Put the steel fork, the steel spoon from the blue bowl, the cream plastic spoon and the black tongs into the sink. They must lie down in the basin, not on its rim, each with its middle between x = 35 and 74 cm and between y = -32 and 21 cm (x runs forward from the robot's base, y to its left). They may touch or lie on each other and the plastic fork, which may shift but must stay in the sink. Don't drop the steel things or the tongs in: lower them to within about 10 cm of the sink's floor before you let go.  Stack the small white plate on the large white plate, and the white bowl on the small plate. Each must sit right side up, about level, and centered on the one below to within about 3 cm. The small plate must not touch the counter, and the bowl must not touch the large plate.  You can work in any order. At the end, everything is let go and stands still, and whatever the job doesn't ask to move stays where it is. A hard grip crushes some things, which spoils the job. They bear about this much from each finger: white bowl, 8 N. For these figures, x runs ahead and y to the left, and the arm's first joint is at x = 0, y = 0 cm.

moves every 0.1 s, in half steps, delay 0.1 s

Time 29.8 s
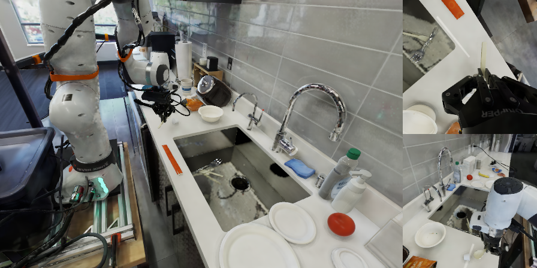C534 R459640479501600496403502526013e436490405

R549510443
R547508444
R548508446
R548506448
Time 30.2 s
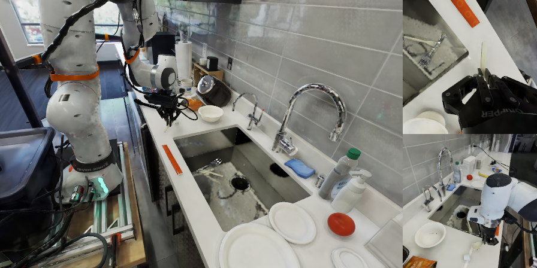C534 R467642472500600494403501526013e438490403

R548504448
R546504448
R546504448
R546504448
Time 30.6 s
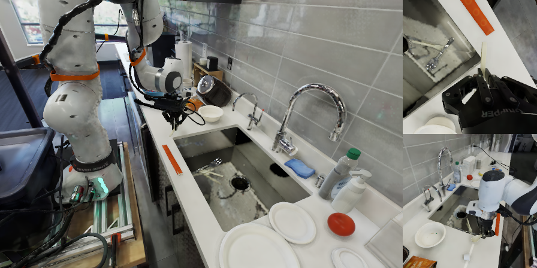C534 R475643465499600495403501526013e440490402

R548506448
R548508450
R549512454
R549518456
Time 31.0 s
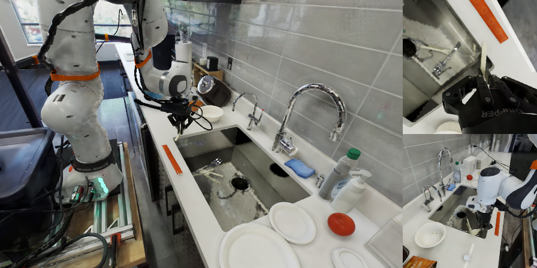C534 R483644458499600495404501527013e442491400

R550526462
R550532467
R552540477
R553544485
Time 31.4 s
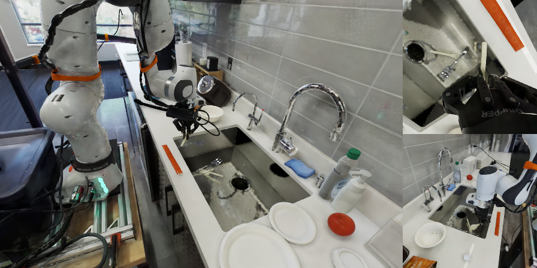C534 R491647451501600494404502527013e447493398

R554550495
R553554501
R547558508
R544560515
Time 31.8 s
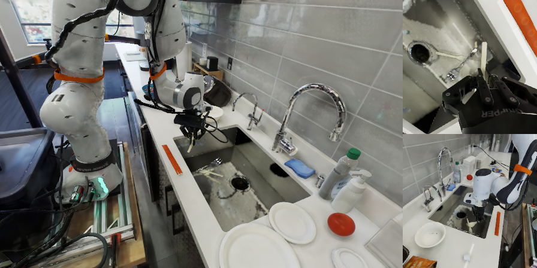C534 R499654447501600494403502525013e455497398

R541562521
R539564525
R540566527
R540568527
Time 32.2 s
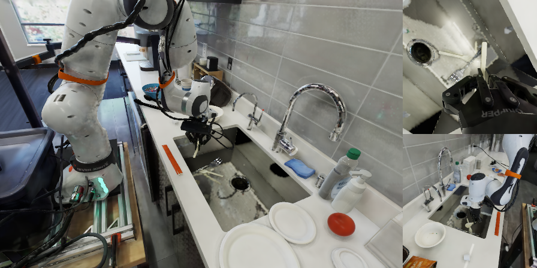C534 R505662448500600494403502525013e464504400

R539568525
R539568525
R539568525
R539568525
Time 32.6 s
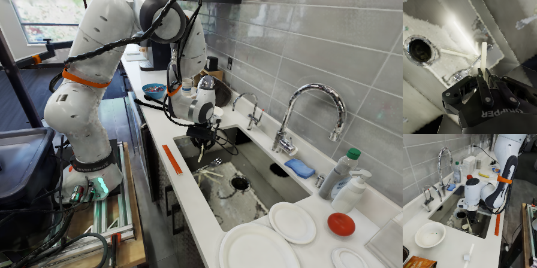C534 R511670449500600494403501525013e471511402

R535568524
R529564523
R521556522
R513548521
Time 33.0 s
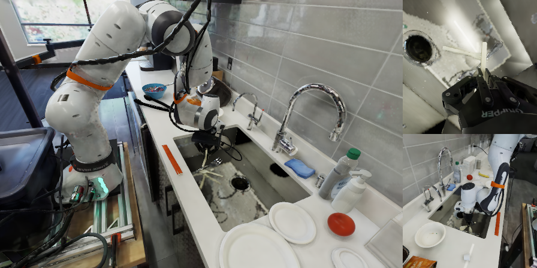C534 R516678450500600494403501525013e477519405

R506542517
R504536516
R502532514
R500528514
